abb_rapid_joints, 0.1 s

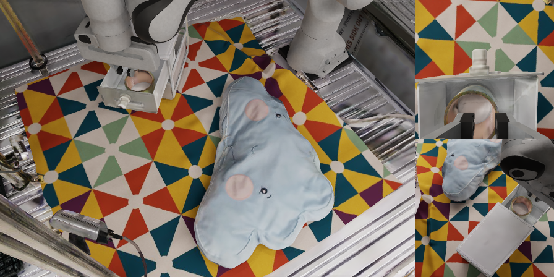R joints -8 22 2 -111 -1 133 -9, 618 -73 222, 2 0 -100, 75 -66 1, 19. Camera 706 544 869, -25 -44 -87, -88 48 1
MoveAbsJ [-8.1,21.6,1.5,-111.1,-0.9,133.4,-9.5], vmax, fine, tool0;
g_MoveTo 18.6;

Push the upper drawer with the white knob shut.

MoveAbsJ [-3.8,21.1,3.2,-112.2,-1.7,132.9,-3.3], vmax, fine, tool0;
g_MoveTo 20.1;
